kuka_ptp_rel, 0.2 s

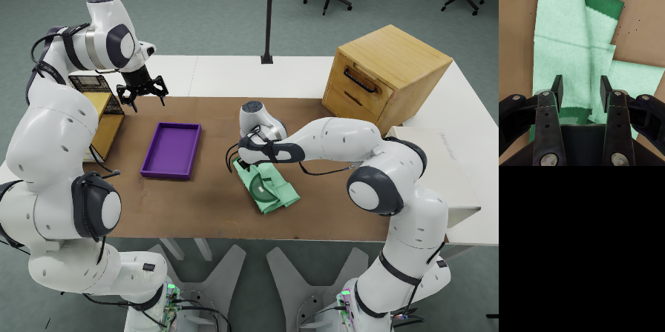R joints 19 25 22 -104 -9 125 9, 487 31 47, -1 0 -100, 62 -79 0, 41. L joints 1 -7 -4 -98 -3 88 -19, 506 379 367, -3 -3 -100, 33 -94 2, 89. Camera -165 16 1008, 56 2 -83, 3 -100 -1

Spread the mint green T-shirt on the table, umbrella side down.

R: PTP_REL {A1 0.06, A2 0.49, A3 -0.06, A4 -0.22, A5 -0.28, A6 0.68, A7 0.20}
